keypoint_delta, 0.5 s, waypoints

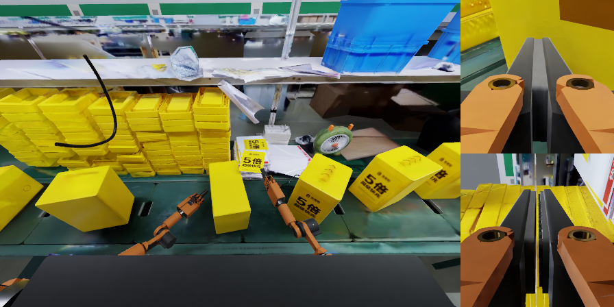R 174 676 539, -28 -1 96, 0 100 0, 1. L -159 854 520, 55 25 79, 80 12 -59, 0. Base. Camera 920, -1 70 71, 100 1 0

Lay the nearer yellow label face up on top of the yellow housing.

R502501475473507491473498491 L502509488 B500500500
